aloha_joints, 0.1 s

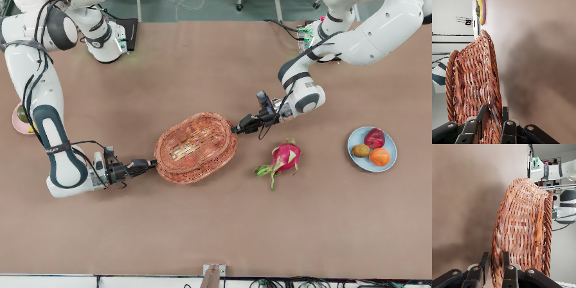R joints 2 55 3 -81 63 95 133, 599 -230 82, -33 89 -32, -9 31 95, 19. L joints 13 39 -44 -129 -128 139 -85, 467 88 98, 32 -91 -28, -6 27 -96, 19. Camera 868 28 1050, -34 -2 -94, -1 100 -2
[0.225, 0.684, -0.761, -2.243, -2.231, 2.429, -1.482, 0.22, 0.033, 0.968, 0.055, -1.419, 1.106, 1.653, 2.316, 0.22]

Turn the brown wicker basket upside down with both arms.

[0.198, 0.733, -0.730, -2.192, -2.250, 2.463, -1.488, 0.00, 0.026, 1.008, 0.062, -1.369, 1.102, 1.631, 2.306, 0.00]
